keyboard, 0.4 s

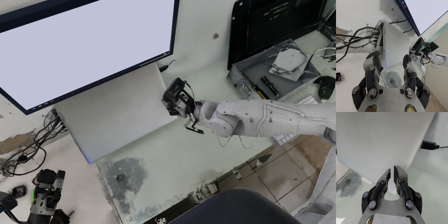R -15 747 414, -80 37 48, 53 6 85, 8. L -340 704 140, 15 -6 99, 80 -58 -15, 58. Camera 914, 0 90 44, 100 0 0

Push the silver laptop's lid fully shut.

R> a6 f5 s6 i2 l3 x8 L> d1 w1 x1
